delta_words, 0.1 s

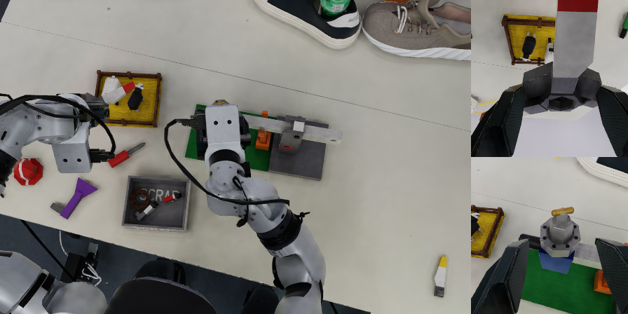R -23 792 311, -6 48 87, 100 -1 7, 54. L -247 758 308, -4 91 41, -100 -3 -3, 56. Camera 947, 0 96 29, 100 0 0

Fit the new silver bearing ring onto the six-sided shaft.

R right 5 up 8 near 13 ccw 1 open 1 L right 24 up 3 away 1 ccw 3 tipright 1 close 11
